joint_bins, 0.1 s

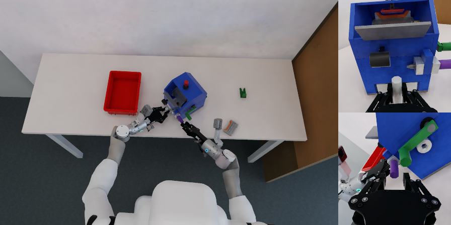R joints -1 12 -14 -92 47 26 20, 482 -27 93, 69 71 -15, 42 -57 -71, 30. L joints -26 20 30 -55 -25 -12 -39, 569 69 58, 60 -78 -17, -80 -61 0, 16. Camera 30 42 1267, 40 1 -92, 5 -100 1

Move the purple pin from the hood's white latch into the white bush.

128 128 128 128 128 128 128 104 131 131 127 125 127 128 127 0
